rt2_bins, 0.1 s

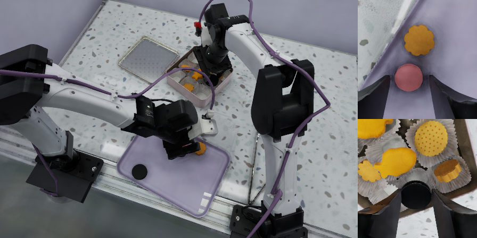R 409 -30 66, 25 21 -95, 62 -79 0, 43. L 154 -6 26, 24 -47 -85, -89 -45 -1, 61. Camera -94 -78 718, 43 14 -89, 31 -95 0

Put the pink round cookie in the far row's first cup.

0 128 128 128 128 128 128 255 128 128 127 128 128 127 167
